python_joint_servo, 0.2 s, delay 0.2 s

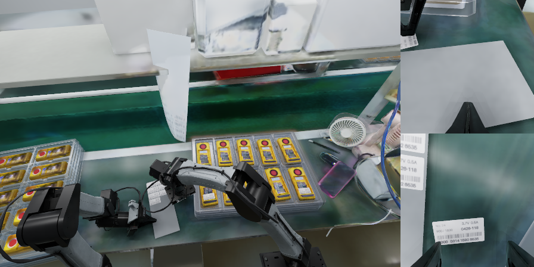R joints 56 131 105 -60 7 33, 273 57 30, 14 0 -99, 38 -93 5, 52. L joints 5 101 27 -22 63 95, 191 176 14, 2 -90 -44, -100 -4 3, 0. Camera -104 -10 847, 65 -4 -76, -9 -100 -3
right.servo_j([0.976, 2.280, 1.831, -1.042, 0.120, 0.581])
right.gripper.move(0.052)
left.servo_j([0.084, 1.762, 0.471, -0.390, 1.107, 1.665])
left.gripper.move(0.000)

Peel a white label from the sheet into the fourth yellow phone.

right.servo_j([0.976, 2.309, 1.858, -1.021, 0.090, 0.583])
right.gripper.move(0.053)
left.servo_j([0.082, 1.772, 0.472, -0.366, 1.011, 1.672])
